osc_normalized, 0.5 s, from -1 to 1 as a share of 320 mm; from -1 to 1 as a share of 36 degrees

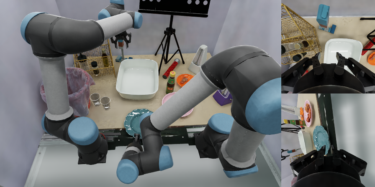R 8 74 64, 72 -14 -68, -67 13 -73, 22. L 616 156 227, 0 0 -100, -3 -100 0, 58. Camera -386 72 867, 67 -3 -75, -5 -100 -1

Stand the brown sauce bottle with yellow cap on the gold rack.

[0.000, 0.000, 0.000, 0.000, 0.000, 0.000, 0.48, -0.316, -0.532, -0.002, 0.002, 0.000, -0.526, -0.36]
